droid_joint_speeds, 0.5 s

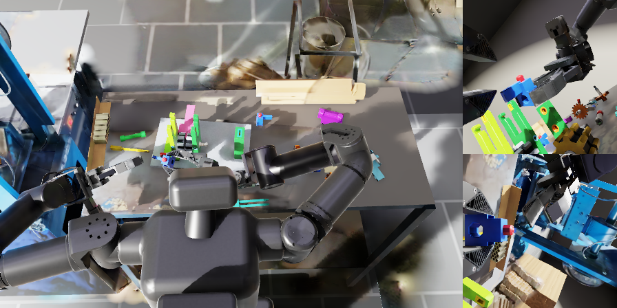R joints 81 -135 -54 -135 -48 -6 -29, 335 124 160, 37 91 -15, 87 -29 41, 38. L joints -89 105 -113 -122 -69 -15 59, 315 213 202, 32 -93 17, 61 7 -79, 37. Camera -323 -65 1276, 52 -1 -85, -2 -100 0

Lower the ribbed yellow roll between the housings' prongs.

[0.00, 0.00, 0.00, 0.00, 0.00, 0.00, 0.00, 0.77, 0.17, -0.40, -0.30, 0.29, 0.40, 0.02, 0.38, 0.63]
